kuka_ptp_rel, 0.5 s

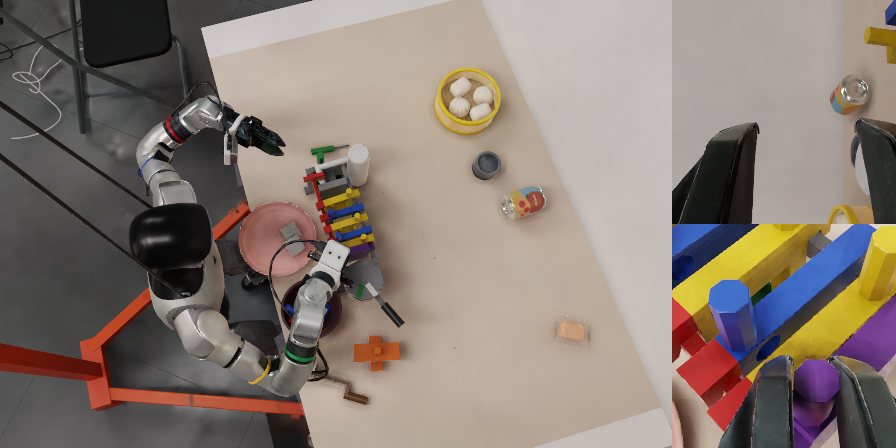R joints -59 -45 18 -22 91 71 -20, 320 -17 167, 54 63 -55, 76 -65 -1, 12. L joints 18 57 46 -12 -15 -49 -46, 232 217 245, 74 -67 -9, -18 -7 -98, 31. Camera 224 -340 1413, 7 29 -95, 97 -24 0

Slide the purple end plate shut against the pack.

R: PTP_REL {A1 -5.53, A2 10.12, A3 6.16, A4 3.50, A5 5.24, A6 -1.56, A7 -14.52}
R: GRIP(0.0)
L: GRIP(30.4)
